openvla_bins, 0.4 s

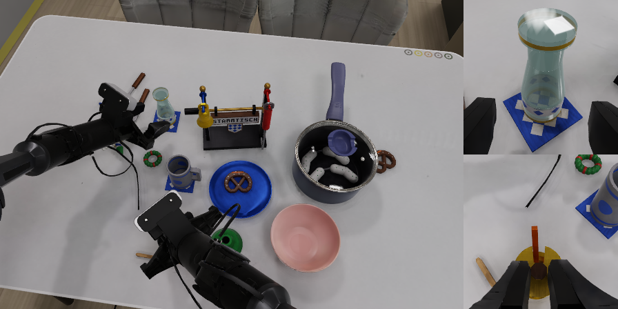R -113 137 631, -46 -7 88, 73 -59 34, 11. L -185 -85 790, 56 -32 76, 76 57 -32, 65. Camera 698, 0 -50 -87

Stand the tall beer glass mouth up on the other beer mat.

127 129 128 128 128 128 0 128 128 128 128 128 128 208
